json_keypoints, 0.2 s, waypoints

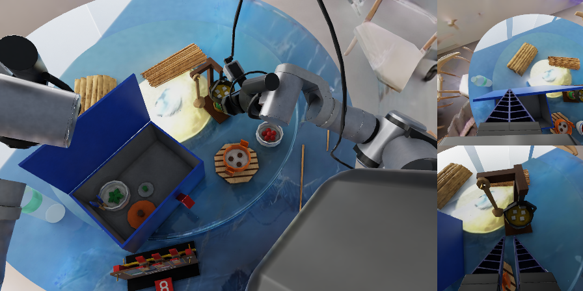R 477 -361 135, 67 -13 -73, -23 -97 -5, 20. L 609 48 356, 63 -4 -77, -5 -100 1, 0. Camera 161 37 825, 31 -34 -89, -74 -67 0
{"right": {"points": [396.6, -345.6, 223.5, 481.4, -341.3, 136.4, 472.0, -380.1, 134.6]}, "left": {"points": [533.3, 52.4, 448.4, 608.9, 37.5, 355.9, 609.9, 57.5, 355.7]}}

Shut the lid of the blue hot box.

{"right": {"points": [346.3, -345.4, 214.9, 423.4, -346.1, 120.7, 410.5, -384.0, 119.0]}, "left": {"points": [479.3, 45.8, 442.4, 550.4, 34.0, 345.9, 550.9, 54.0, 345.9]}}
